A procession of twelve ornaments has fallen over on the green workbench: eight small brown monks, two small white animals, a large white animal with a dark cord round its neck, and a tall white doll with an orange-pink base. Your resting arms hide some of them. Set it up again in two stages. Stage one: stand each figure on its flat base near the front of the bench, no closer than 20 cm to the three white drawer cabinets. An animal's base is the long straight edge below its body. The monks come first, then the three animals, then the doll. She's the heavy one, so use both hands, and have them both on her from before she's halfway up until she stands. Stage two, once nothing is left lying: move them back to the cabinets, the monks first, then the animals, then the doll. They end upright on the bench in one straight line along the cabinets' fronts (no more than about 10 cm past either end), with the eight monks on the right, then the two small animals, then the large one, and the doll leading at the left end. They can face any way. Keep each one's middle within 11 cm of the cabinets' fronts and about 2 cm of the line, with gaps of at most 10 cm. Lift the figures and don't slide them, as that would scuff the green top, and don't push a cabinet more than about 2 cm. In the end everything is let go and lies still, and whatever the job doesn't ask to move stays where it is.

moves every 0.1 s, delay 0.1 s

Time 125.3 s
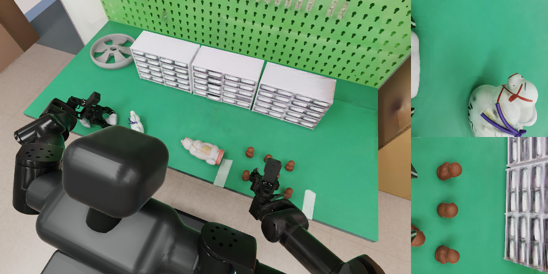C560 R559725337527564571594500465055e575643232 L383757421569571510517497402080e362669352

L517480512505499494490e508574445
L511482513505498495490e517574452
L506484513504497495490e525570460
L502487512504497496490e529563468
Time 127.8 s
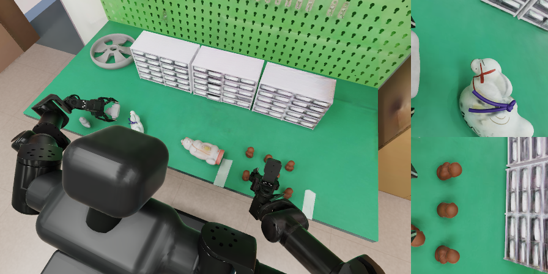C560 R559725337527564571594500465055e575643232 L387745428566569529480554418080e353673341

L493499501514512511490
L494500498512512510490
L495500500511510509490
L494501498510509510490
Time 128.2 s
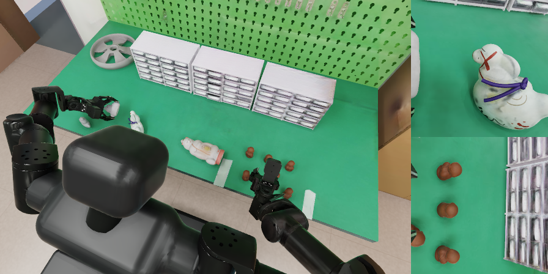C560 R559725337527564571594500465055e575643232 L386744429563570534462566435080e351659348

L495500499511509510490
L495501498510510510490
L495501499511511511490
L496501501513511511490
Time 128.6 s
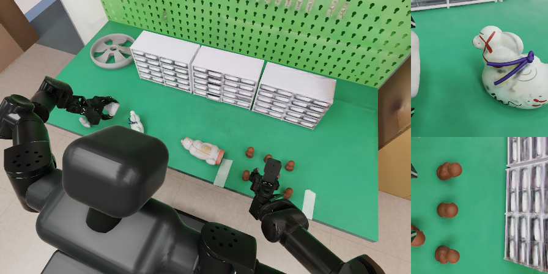C560 R559725337527564571594500465055e575643232 L384744430559571539447570453080e355644356

L497501500515514514490
L496502501518516517490
L496503501520519520490
L496505501521520521490
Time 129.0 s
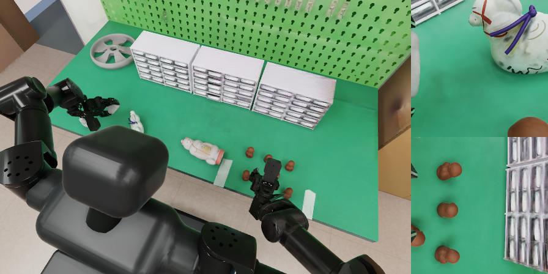C560 R559725337527564571594500465055e575643232 L384744432552571547425564487080e368634364

L497508501521520522490
L497511499520520523490e543507513
L497513499519520524490e543517510
L496517498518520525490
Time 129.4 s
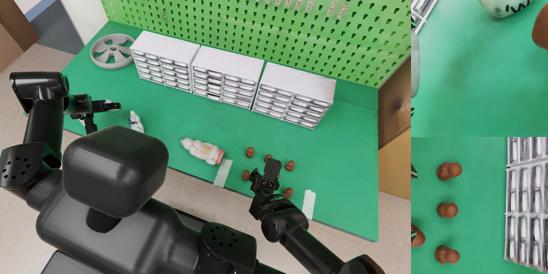C560 R559725337527564571594500465055e575643232 L382746436544569557410533528080e385635369

L496522497515518523490
L497526496513515520490e533543499
L498526496507509512490e529542497
L500528494501506507490
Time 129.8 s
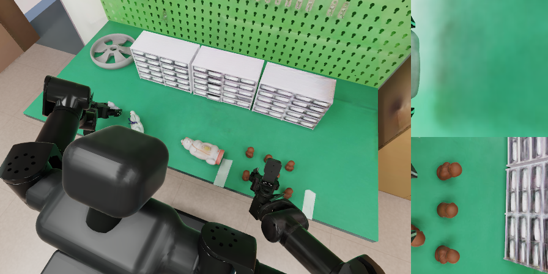C560 R559725337527564571594500465055e575643232 L381754436537569563413502549080e395646370

L499517497500503503490
L500510498
L500504499e510510497
L500502499e511508498
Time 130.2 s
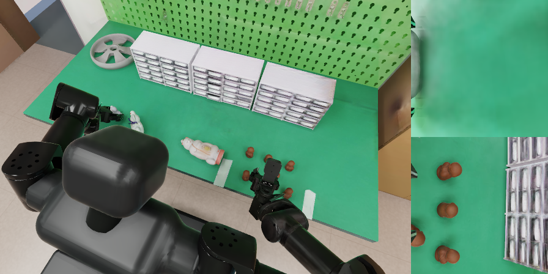C560 R559725337527564571594500465055e575643232 L381758436536569563414500550080e398653368

L501503497
L500501499
hold
hold
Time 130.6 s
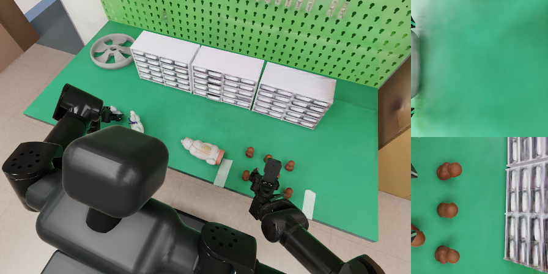C560 R559725337527564571594500465055e575642231 L381759436537569562414499551080e401655368

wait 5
R503490498
R507480497
R515462495
R520451492
R526446491
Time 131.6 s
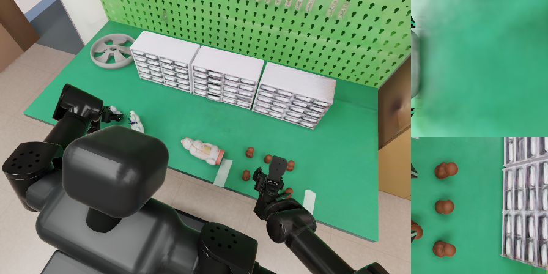C560 R562714335526566571594501465055e573634224 L381759436537569562414499551080e401655368

R528448489
R525459490
R522471492
R511486496
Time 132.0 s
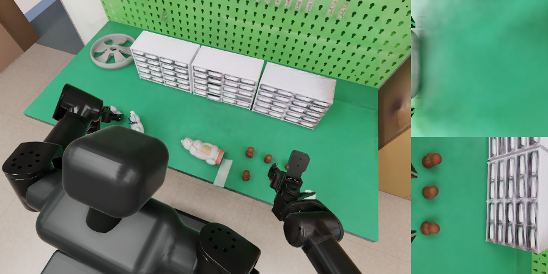C560 R571698331526565571594501465055e568624215 L381759436537569562414499551080e401655368

R506494499
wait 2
R499499501e500500500
R495499505500497499500e502501503
R489499510499494499500e505503508
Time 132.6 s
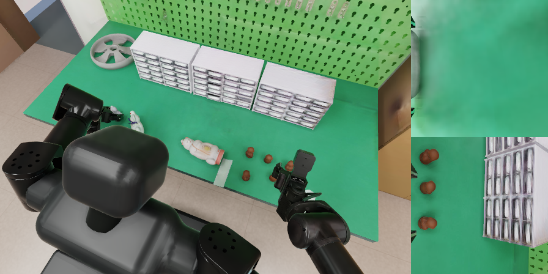C560 R572696331527564572594499466055e567623215 L381759436537569562414499551080e401655368

R482501514498492499500e508505513
R476500519498491498500e510508517
R470500521498489498500e512511521
R465499524499487498500e512514523
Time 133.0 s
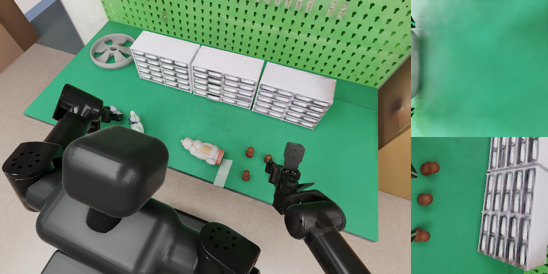C560 R563696338519566573598496478055e571626220 L381759436537569562414499551080e401655368

R463498525499486498500e512517526
R460496525500486498500e511522527
R460494525501487498500e510526527
R460488526503487498500e508529528
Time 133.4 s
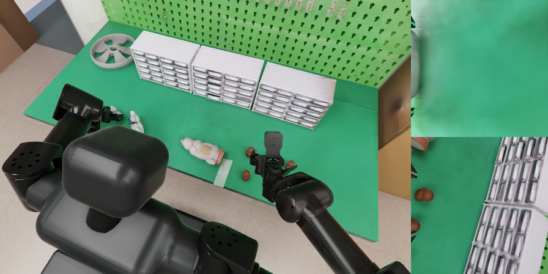C560 R548695347507567574600492498055e575634230 L381759436537569562414499551080e401655368

R464481527505488498500e505532527
R468484521504490499500e502538524
R471490515503493501500e498544521
R479487514504496502500e494545517
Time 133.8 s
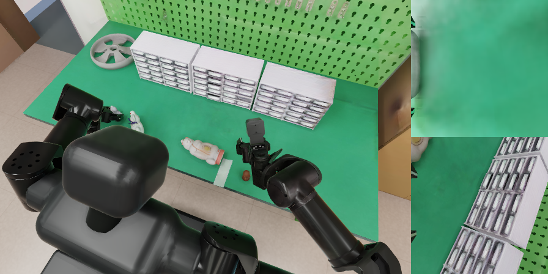C560 R536687356499561579599488511055e576647239 L381759436537569562414499551080e401655368

R489484512505498502500e491545513
R499484509506501503500e487545508
R509488504505504504500e483545503
R518493498503507504500e480544500
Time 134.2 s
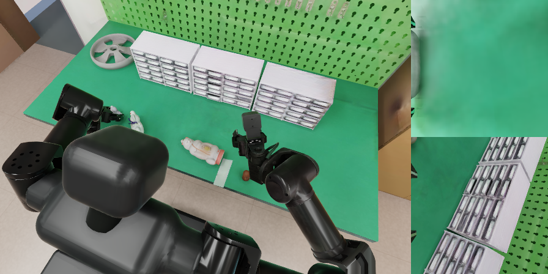C560 R535680360498555583599488510055e571664244 L381759436537569562414499551080e401655368

R526497493502509504500e477542497
R531503487501510505500e475540492
R536509482500512505500e473537489
R539515477499513505500e472533487
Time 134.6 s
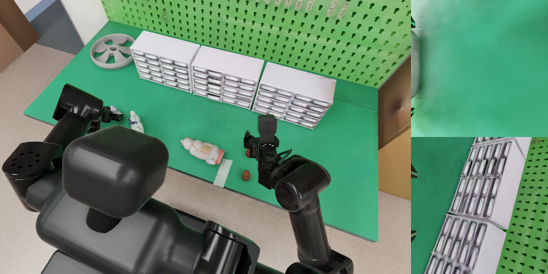C560 R548680355508554584600492496055e562679242 L381759436537569562414499551080e401655368

R539520472497514506500e471530485
R536524468496514506500e472525485
R532525467496513505500e473522485
R528525466496512504500e475518485
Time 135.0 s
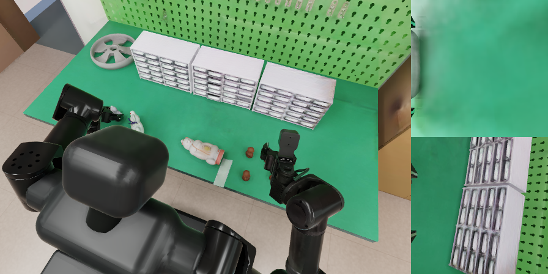C560 R564688343520559579597498477055e552690237 L381759436537569562414499551080e401655368

R523523468496510504500e478514487
R517520473496508503500e482510490
R512515479497506502500e487507493
R507509487498504502500e493504496
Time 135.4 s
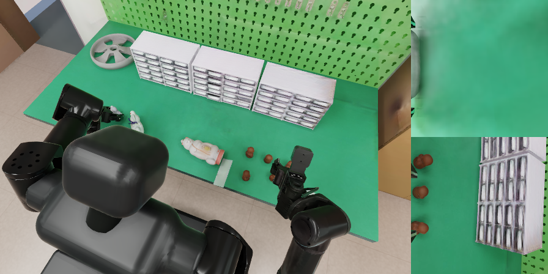C560 R572695332527563573594499466055e545694233 L381759436537569562414499551080e401655368

R502504495e497501499
R501502499
hold
hold
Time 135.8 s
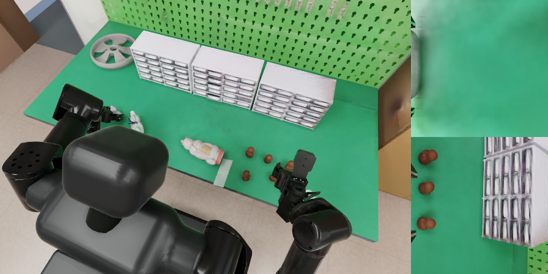C560 R572696331527564572594500465055e544695232 L381759436537569562414499551080e401655368

hold
R496502502499501502540 L500500499500500500521
R492504504498503504540 L500500499500500500521
R480508513497508510539e518483491 L497494497500499500518
R470513519495512516521e520482495 L495486497501499500506e514498500
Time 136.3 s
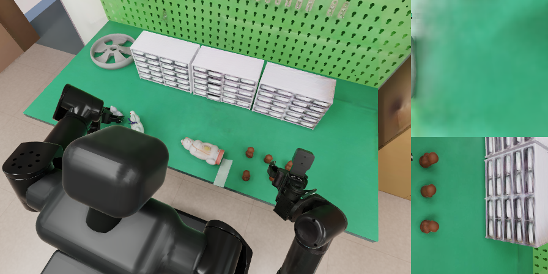C560 R568696334527566570590508458097e546694233 L381759434537570561414500551100e402654368

R459523520491514519509 L493476492e518492501
R454523526491518521500 L491472486
R455518527494516519500e501507529 L490473491
R460513525496513516500e514493520 L493478496
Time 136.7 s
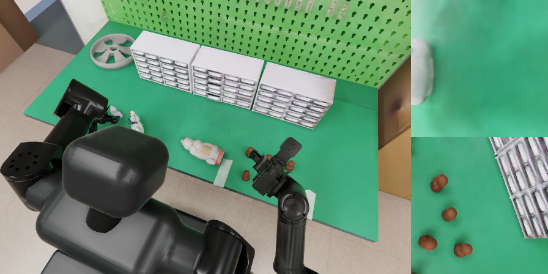C560 R551706343521581554571526435107e551691238 L378750429536570561414500551100e408653368

R468513519495513512500 L497486500
R470513517494513510500 L500498498e532530486
R471513518494513509500e536465531 L500502497499502503500
R474511518494513508500e532464540
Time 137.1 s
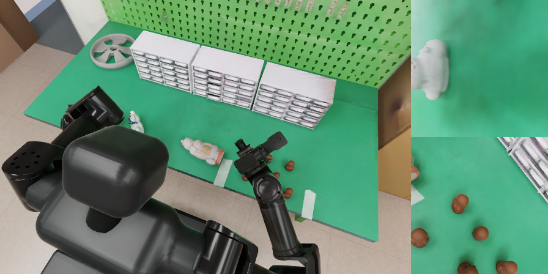C560 R538713350515589543550531419107e558685249 L378747428537570561414500551100e417658365

R473512520494514508500 L498498501
R471512523494515508500 L499498502
R464515528493519509500e501471575 L500498502e497496502
R459516533492523510500e486477582 L500498502e497496502
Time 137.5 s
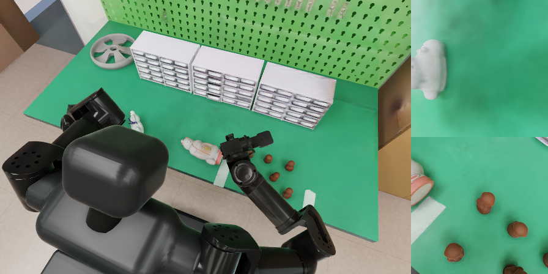C560 R525723356509596527521525405107e562675271 L378748428537570561414500552100e418660364

R454518536491524508500 L498497502
R449521538490525509500 L498499500
R446528533489524509500
R449530530489524507500 L502501499e497495502
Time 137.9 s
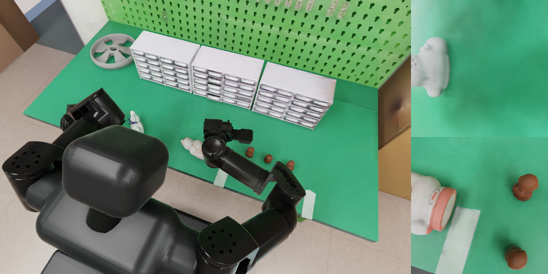C560 R507733369504600509481510402107e548673297 L377747429536570562414500551100e418660364

R462526520492516505500e450503534 Le495494503
R476520511495509503500e469499520 L499498502e496496503
R493508506498504500500 Le497497502
R497501503
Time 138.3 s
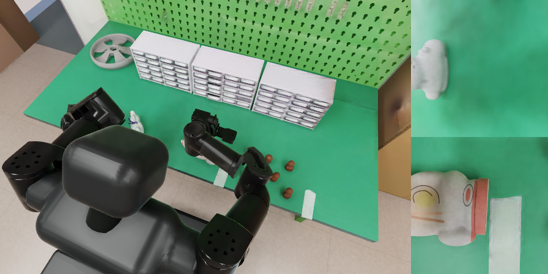C560 R497742375500600500465500406107e533675308 L377747429537570562414500551100e418659364

hold
hold
hold
hold
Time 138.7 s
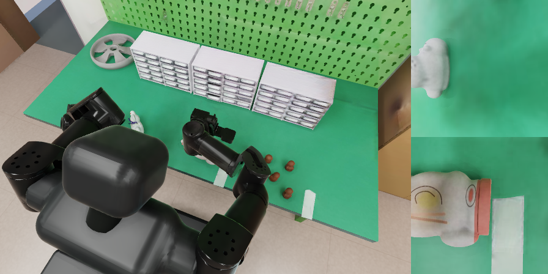C560 R496741375500600500465500406107e532675309 L377747429536569562414499551100e418659364

hold
R500511500500501500500
R499522500500503500500
R497535497
R496543497e487513496
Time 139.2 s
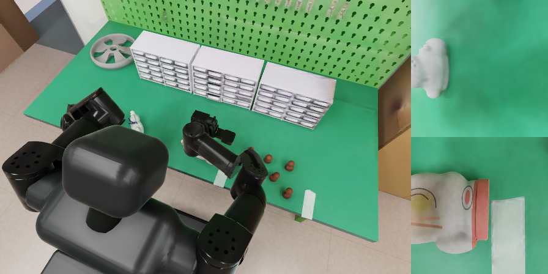C560 R497749376501600502463502407107e529677308 L377747429536569562414500551100e418659364

R497536495e490508498
R499523497
R499512499
R498507498
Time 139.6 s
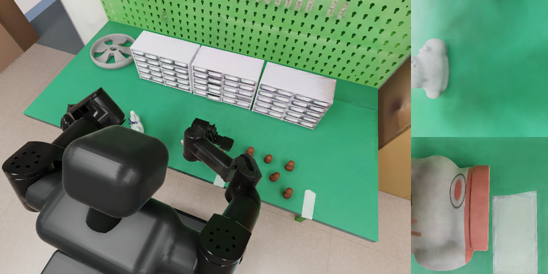C560 R497759375500600500462500407107e526680307 L377747429537570562414500551100e418659364

R498503499500500500460
R499502498500500500460
R499501499500500500460
R499501499500500500460
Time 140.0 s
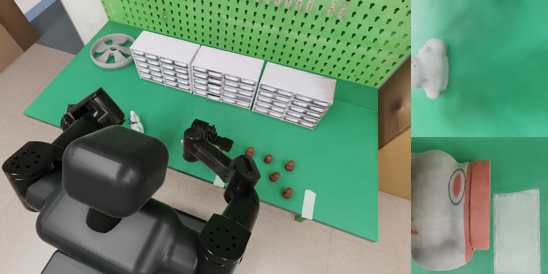C560 R496760375500600501462501407095e525681307 L377747429537570562414500551100e418659364

R500501499499500500460
R500501499499500500460
R500494499
R500487499
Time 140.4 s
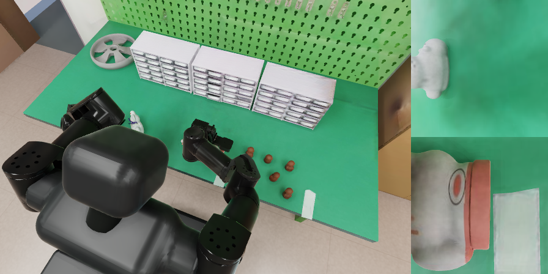C560 R496760374500600499462499407095e526680307 L377747429537570562414500551100e418659364

R501481502
R502478505
R502486504
R502493504
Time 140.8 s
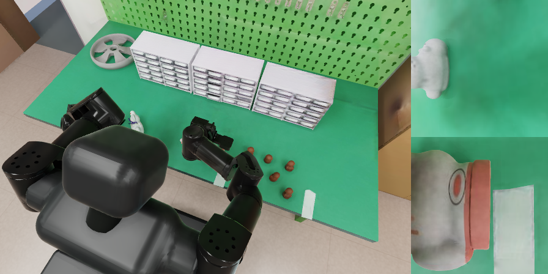C560 R496754374500600499462499407095e528679308 L377747429537570562414500551100e418659364

R501497502
R501497503
R501497503
R501498502
hold
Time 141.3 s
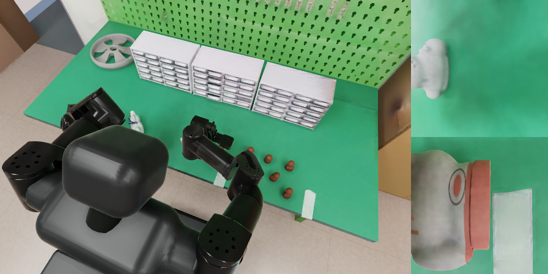C560 R496753375501600499462500407095e528678308 L377747429537570562414500551100e418659364

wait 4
R501497501500494501490
R502495502500489501490
R506493503501481500490
R507492503500475499490
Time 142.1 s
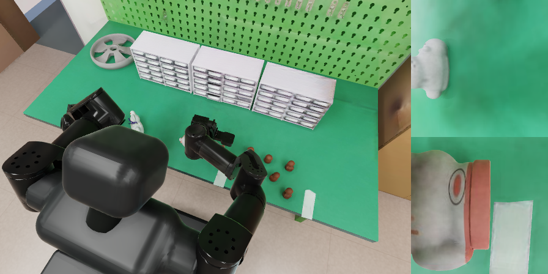C560 R496751376499600500479500402095e532676308 L377747429537570562414500551100e418659364

R510493504500474499490
R510495505501473500490
R511498504500473500490
R511500504500474499490
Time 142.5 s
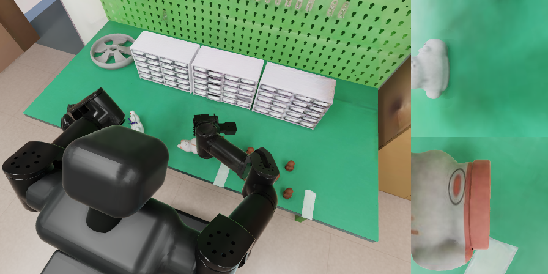C560 R498750377499600500520500402095e539671307 L377747429537570562414500551100e418659364

R511503506500474499490
R510505505500474500490
R509510505500478500490
R508515504500481500490
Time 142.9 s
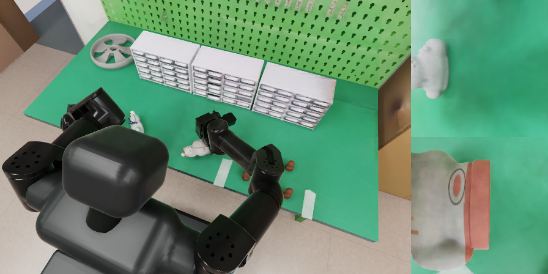C560 R502752379499600500555500416095e541668308 L377747429537570562414500551100e418659364

R504518502500489499490
R501518501500496499490
R498514499
R498510497
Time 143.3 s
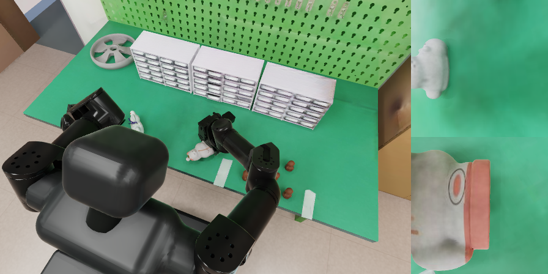C560 R503758380500600500563500423095e539667309 L377747429537570562414500551100e418659364

R498505498
R498503499
R498502499
R498502498
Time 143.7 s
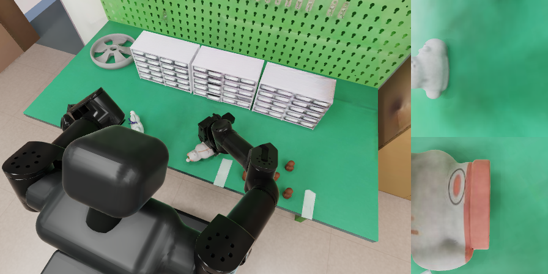C560 R503759380500600500563500423095e538668309 L377747429537570562414500551100e418659364

R498502498
R498502498
R499502499
hold
hold
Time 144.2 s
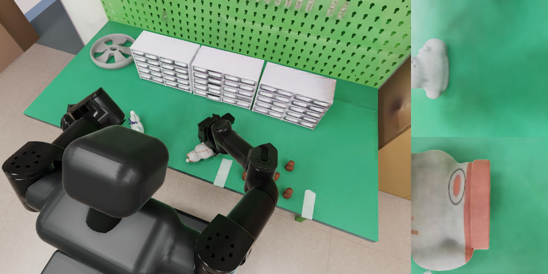C560 R503759380500600500563500423095e538668309 L377747429537570562414500551100e418659364

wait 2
R500500500500500500514
R500500500500500500513
R500500500500500500511
hold
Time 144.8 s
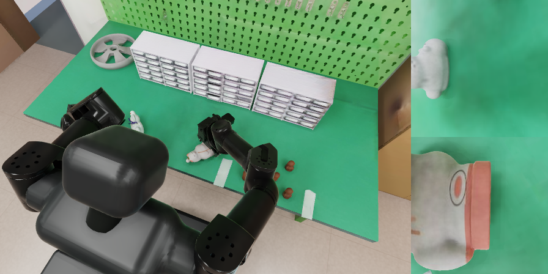C560 R503759380500600500564500423106e538668309 L377747429537570562414500551100e418659364

hold
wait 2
R500491500
R500482500
R503466501
